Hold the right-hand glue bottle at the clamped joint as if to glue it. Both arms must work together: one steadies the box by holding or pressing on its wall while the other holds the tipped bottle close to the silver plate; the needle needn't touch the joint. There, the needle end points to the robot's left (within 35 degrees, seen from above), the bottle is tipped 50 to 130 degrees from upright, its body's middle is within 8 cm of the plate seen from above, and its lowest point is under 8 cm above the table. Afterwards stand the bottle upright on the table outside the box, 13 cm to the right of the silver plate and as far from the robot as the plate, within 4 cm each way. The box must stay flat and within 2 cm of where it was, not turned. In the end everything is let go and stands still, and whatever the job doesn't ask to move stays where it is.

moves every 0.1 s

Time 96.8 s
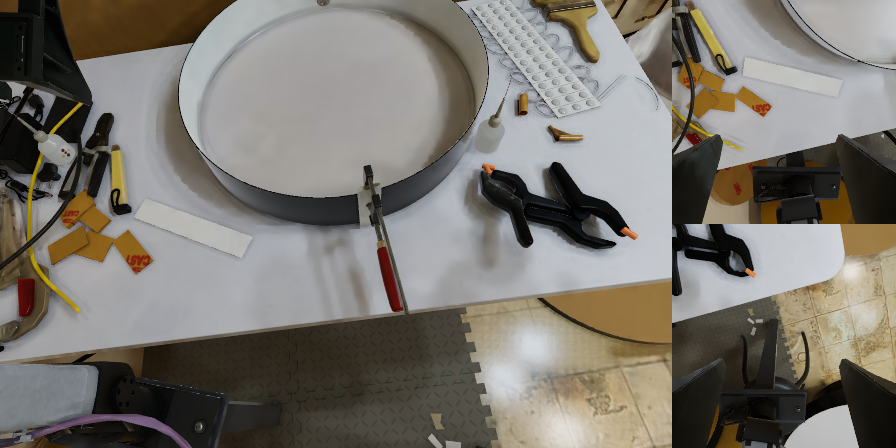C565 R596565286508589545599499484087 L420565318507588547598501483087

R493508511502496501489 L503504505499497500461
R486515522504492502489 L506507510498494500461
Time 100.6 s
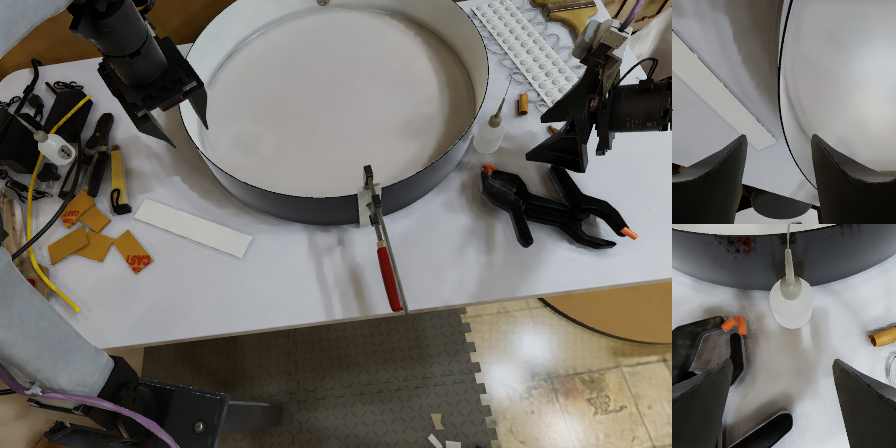C565 R561623339422550538546506588077 L434607337488598515583502556049

R496496506507492504500 L499510503499496501500
R497494506506494504500 L498507503500497501500
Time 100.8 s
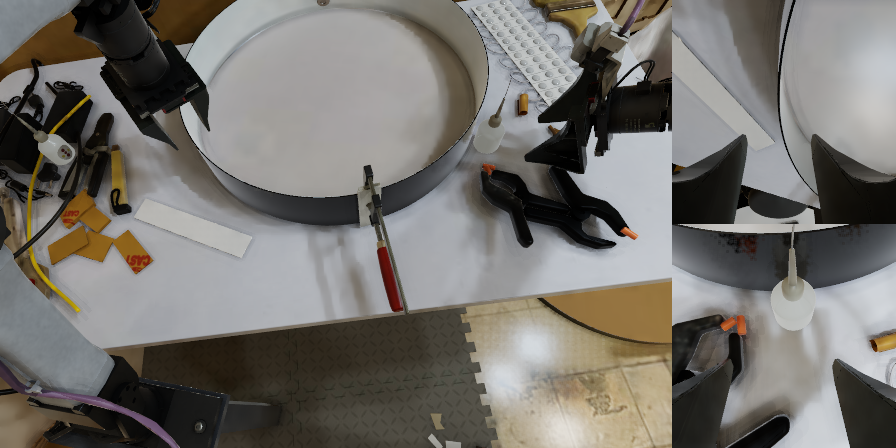C565 R560624340420549536544505590077 L434608337488598514582502557049

R498493505505496504500 L498505503
R498492505504497503500 L498503503
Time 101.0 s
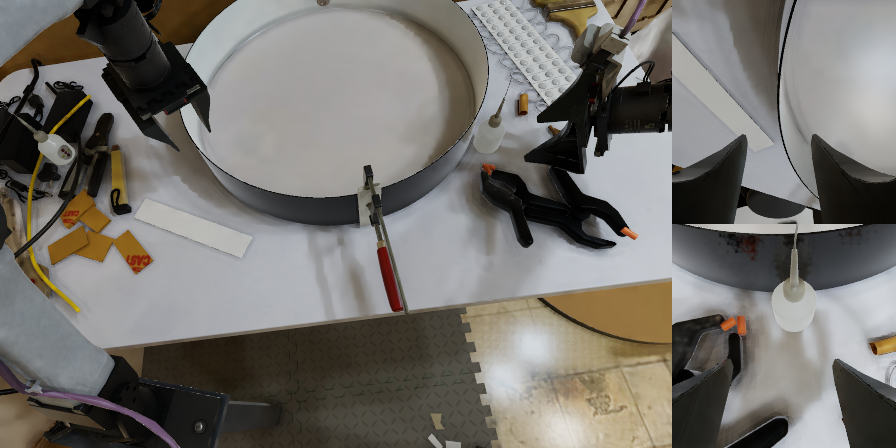C565 R560624340420548536542504590077 L435609337488598514582502558049

R498492505503498503500 L499502503
R498493505503498503500 L499501503
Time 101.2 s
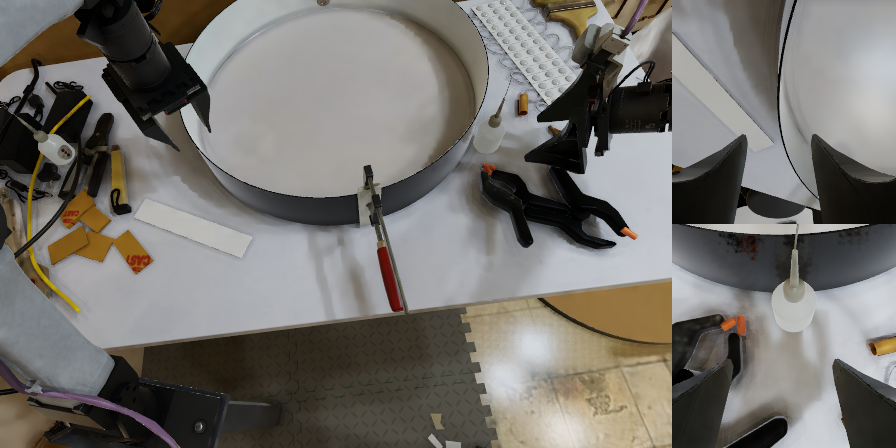C565 R560623340419547536542504591077 L435609337488598514582502558049

R498493505503498503500 L498501503
R499495504502499502500 L498501502
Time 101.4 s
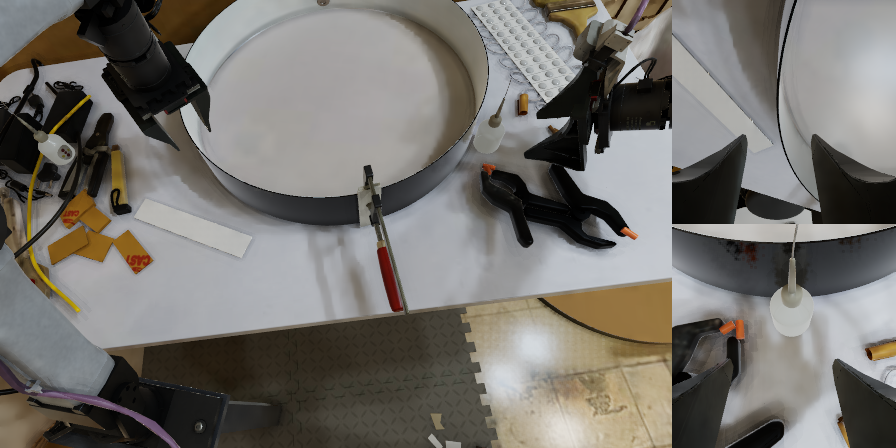C565 R560622341418546536541503591077 L434609337488598514581502558049

R500497502 L499501501
hold
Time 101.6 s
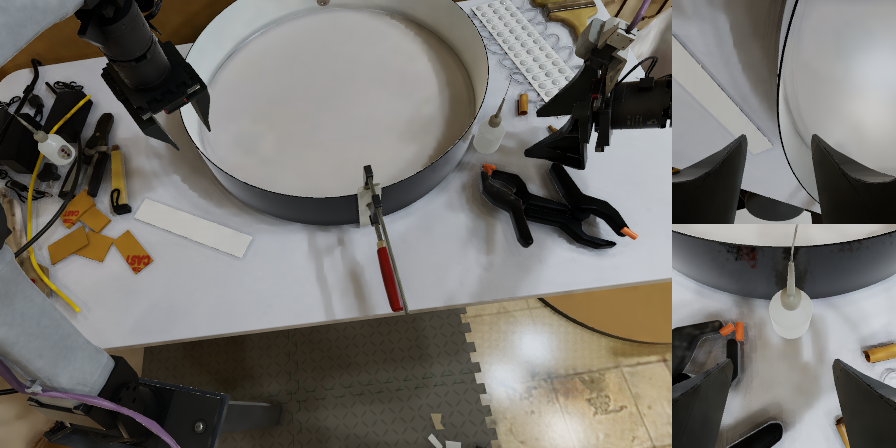C565 R560622341418545536541503591077 L434609338487598515581502558049

hold
hold
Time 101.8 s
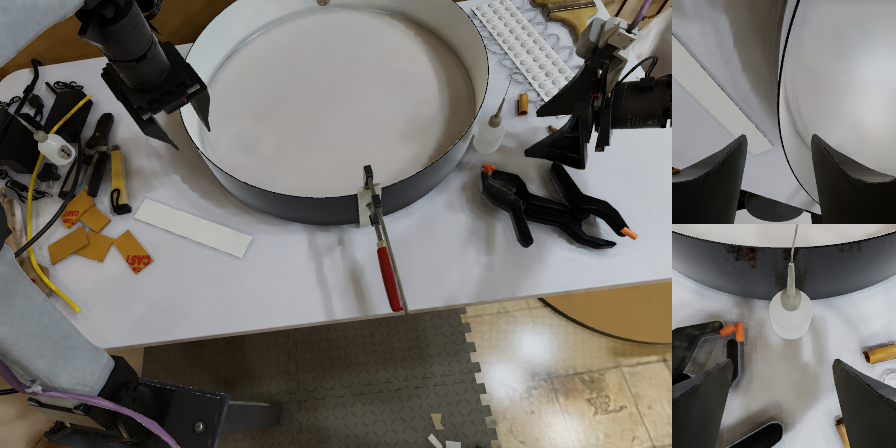C565 R560622341418545535541503591077 L434609338487598514581502558049

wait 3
R492506507 L499509500
R483513514 L498518501
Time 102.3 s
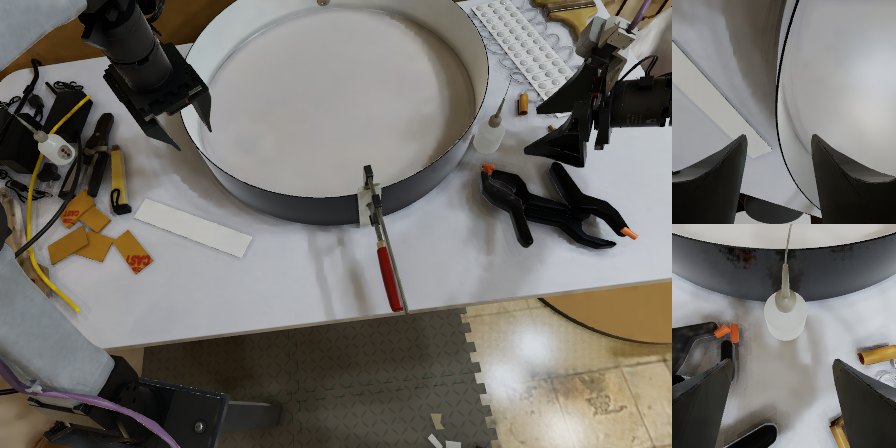C565 R560622343418544537541500591077 L434611338487598515581502559049

R478517515 L498522498
R473518510495500500500 L499520498
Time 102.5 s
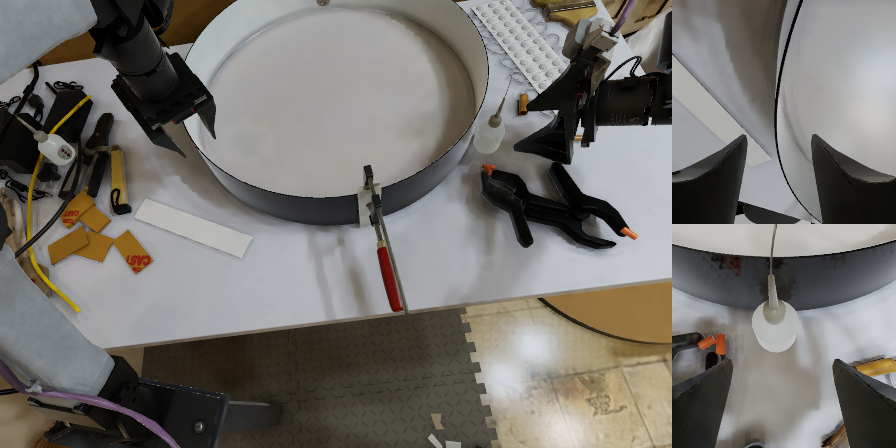C565 R556625346418543537540500591077 L434615338487598515581502559049

R476514507495500500500 L499516498
R486508505497501499500 L499509498
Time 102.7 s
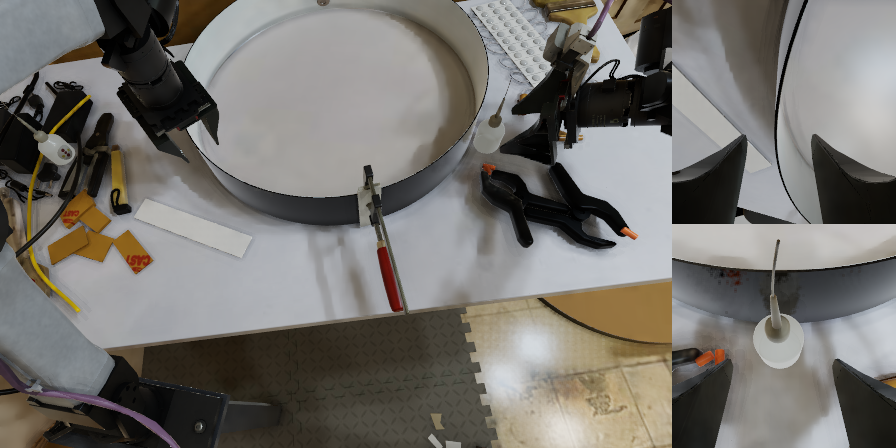C565 R553627347417543535540501592077 L434618338487598515581502559049

R489506505497502499490 L500507498499500500483
R489506505498502499490 L500507500499500500483
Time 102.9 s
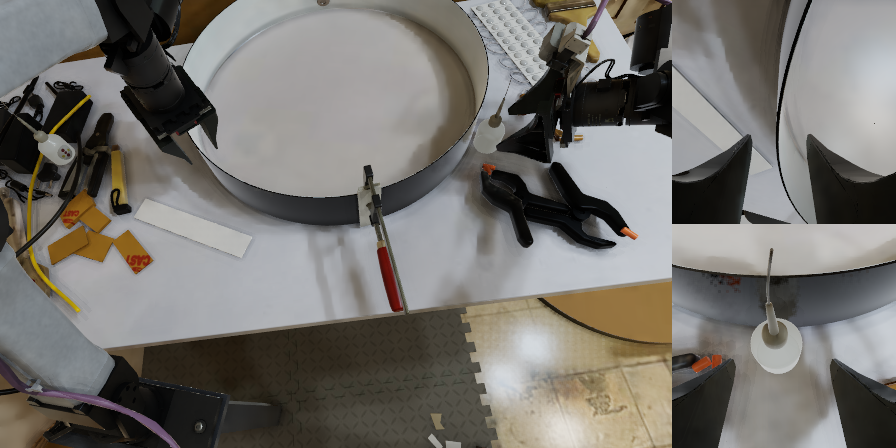C565 R552627348417543536540501592070 L434619338487598514581503559037

R487508504498501499494 L500507500500501500491
R487509502497501499500 L500508499
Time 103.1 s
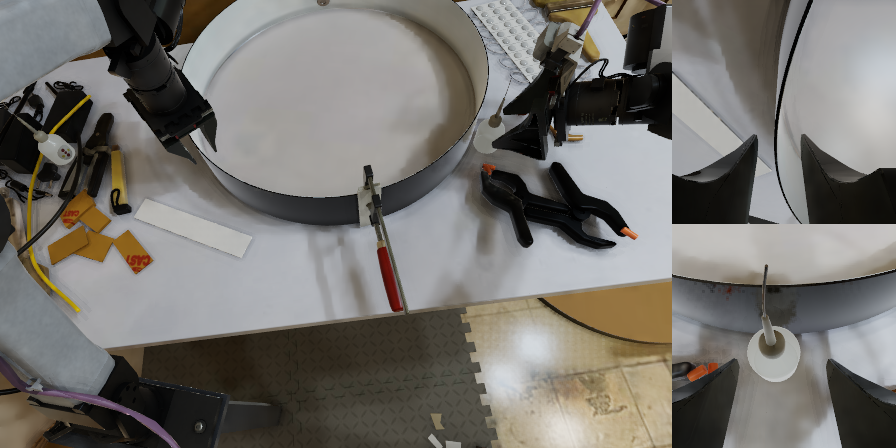C565 R551628349417543536540501592067 L434621338487598514581503559032

R489509502497501498500 L500506499
R489508503497502498500 L500505499
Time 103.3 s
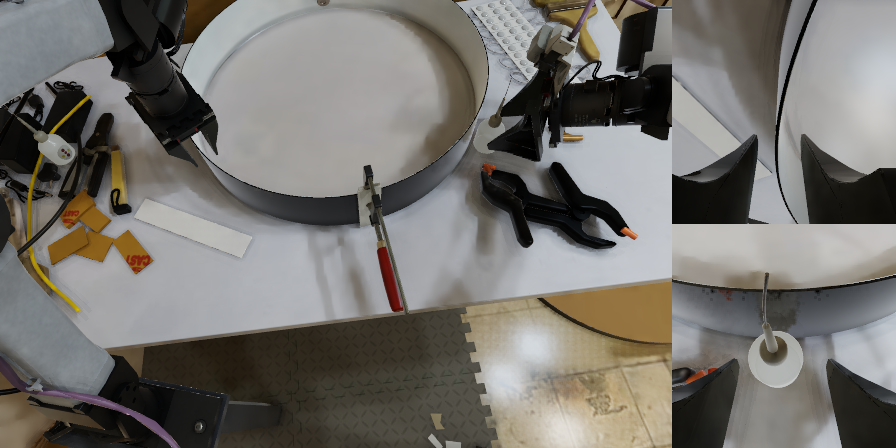C565 R549629349417543535540501592067 L434622338487598514581502559032

R489507504498501498500 L500505500
R491506502 L499504499
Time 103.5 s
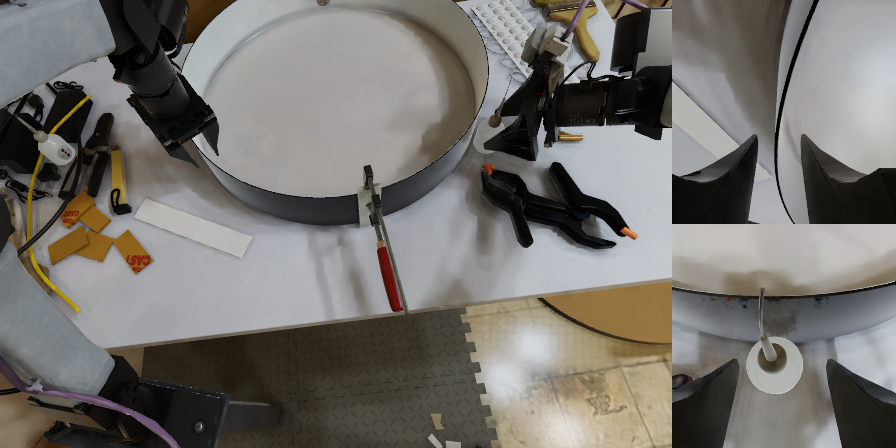C565 R548630349417543535540502592067 L434623338487598514581502559032

R493504501 L499502499
R495503501
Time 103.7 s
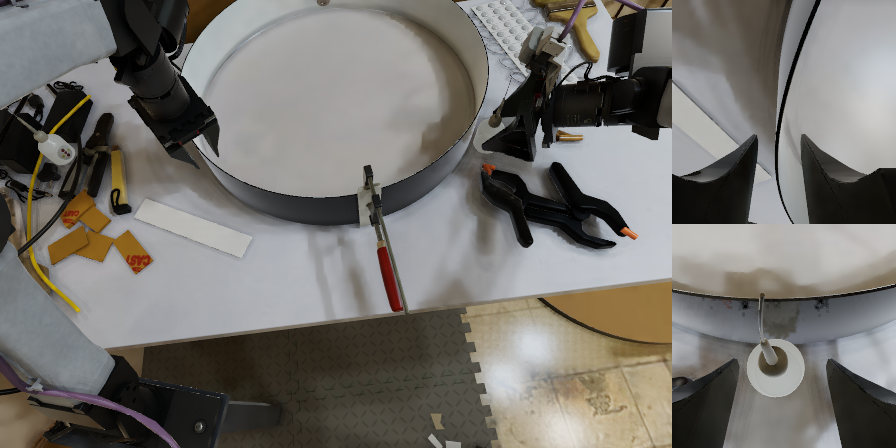C565 R548630349417543535540502592067 L434623337487598514581503559032

R496502501
R496502501
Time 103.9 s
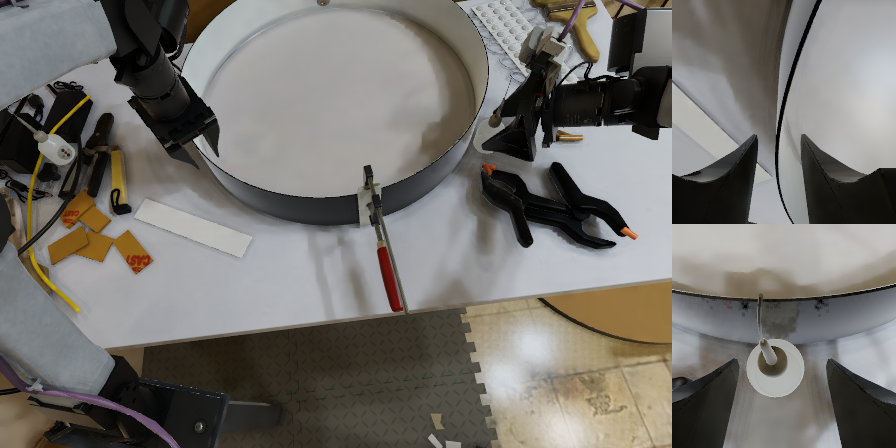C565 R548630349417544535540502592067 L434623337487598514581503559032

R496503501
R496502501
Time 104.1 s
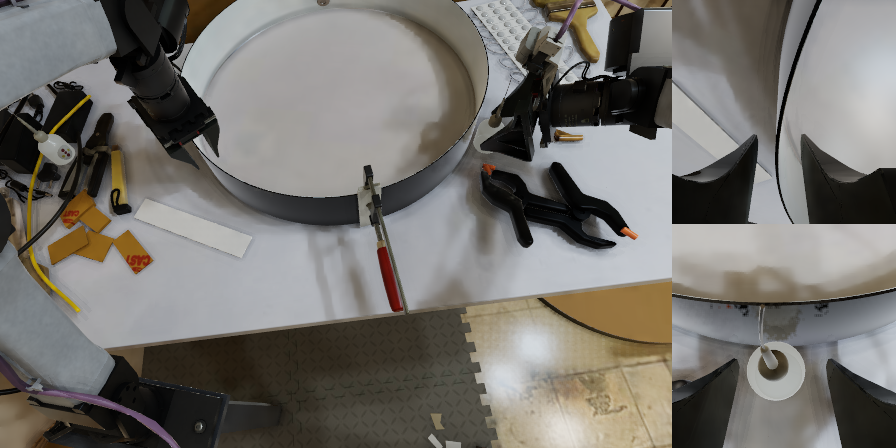C565 R547630350417544535540502592067 L434623337487598514581503558032

R498502500
hold
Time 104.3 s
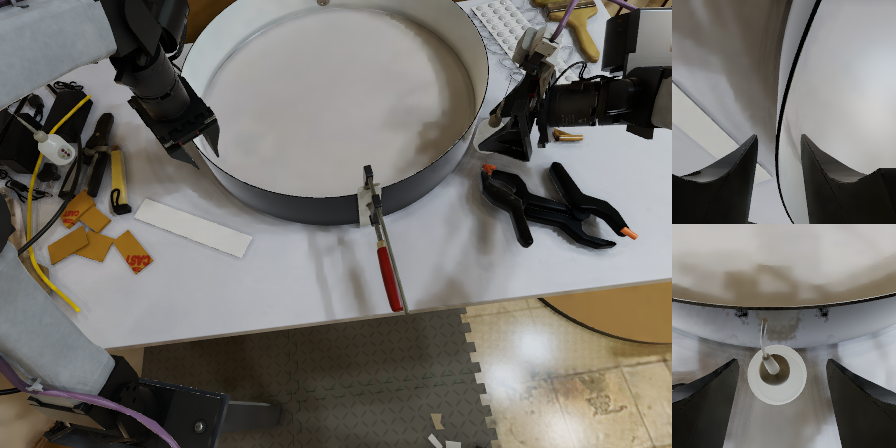C565 R547631350418545535540502591067 L434623337487598514581503558032

hold
hold
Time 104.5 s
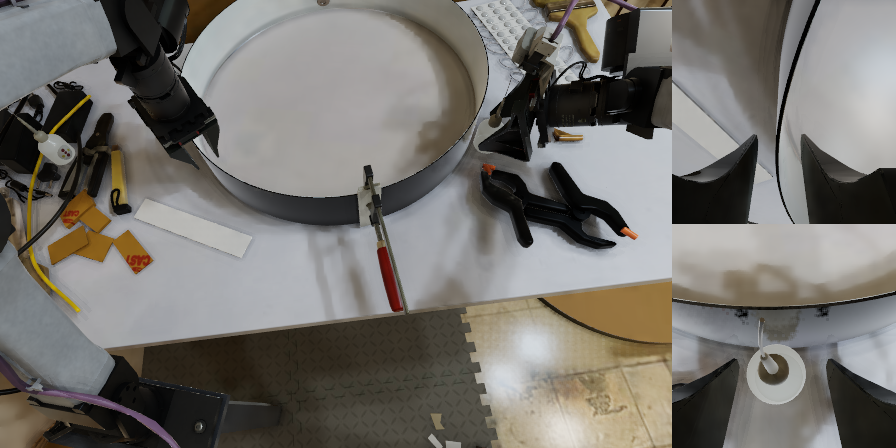C565 R547631350418545535541502591067 L434623337487598514581503558032

hold
R500500500500500500460 L500499500500500500468
